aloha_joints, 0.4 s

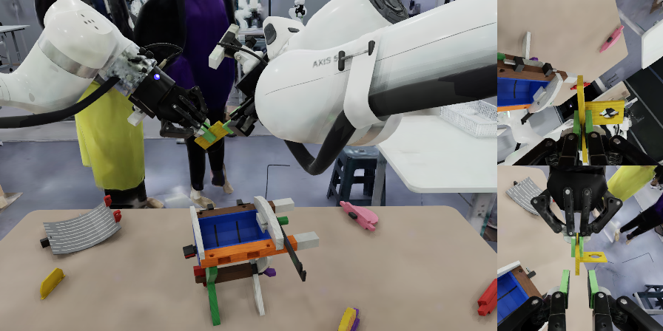R joints 49 -6 -10 -122 15 170 -51, 553 21 345, 58 57 -59, 81 -39 43, 25. L joints -8 10 -8 -95 -48 112 -52, 599 72 302, 2 -73 -68, 81 -39 44, 6. Camera -90 -28 567, 90 3 -44, 3 -100 -2
[-0.147, 0.172, -0.136, -1.666, -0.836, 1.961, -0.909, 0.07, 0.856, -0.101, -0.181, -2.125, 0.265, 2.961, -0.882, 0.28]

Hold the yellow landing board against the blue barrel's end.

[-0.147, 0.172, -0.136, -1.666, -0.836, 1.961, -0.909, 0.00, 0.874, -0.042, -0.191, -2.085, 0.344, 2.979, -0.953, 0.28]
